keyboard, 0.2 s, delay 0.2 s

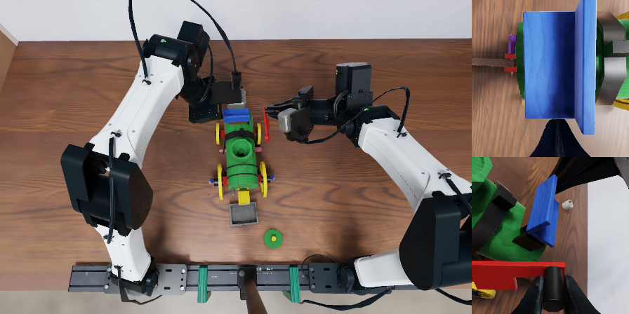R 87 585 325, -87 41 26, -14 -73 67, 11. L -45 612 328, 38 93 1, 5 -1 -100, 0. Camera 794, 0 94 34, 100 0 0

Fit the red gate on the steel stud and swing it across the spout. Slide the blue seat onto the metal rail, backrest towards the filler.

R> x11 L> d1
